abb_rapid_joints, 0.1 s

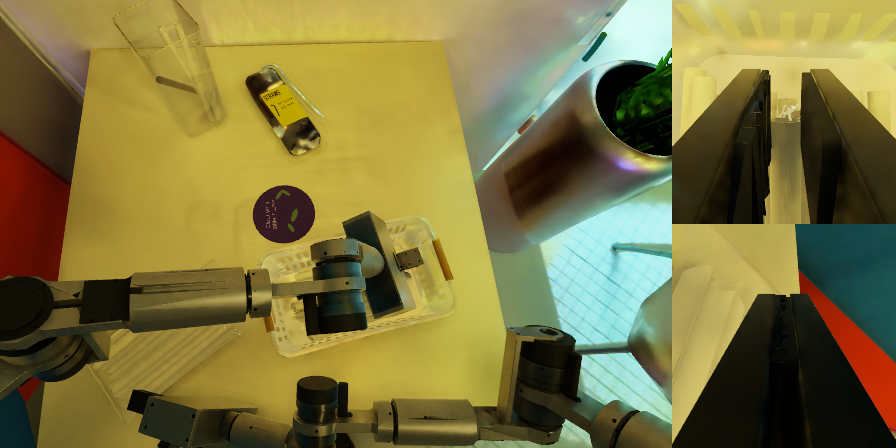R joints 134 -112 -145 -68 11 27 -70, 162 233 65, 24 88 -41, 11 40 91, 0. L joints 8 114 -8 -45 -72 50 -12, 325 -190 66, 8 -43 -90, -98 -21 1, 11. Camera 190 -35 750, 32 -8 -94, -9 -99 5
T_ROB_R: MoveAbsJ [134.2,-111.5,-145.5,-68.0,10.7,27.2,-70.5], vmax, fine, tool0;
T_ROB_R: g_MoveTo 0.0;
T_ROB_L: MoveAbsJ [8.1,114.5,-8.1,-44.7,-72.3,50.2,-12.3], vmax, fine, tool0;
T_ROB_L: g_MoveTo 11.1;

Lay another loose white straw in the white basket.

T_ROB_R: MoveAbsJ [134.6,-111.6,-145.2,-68.1,11.4,28.8,-70.6], vmax, fine, tool0;
T_ROB_L: g_MoveTo 11.5;
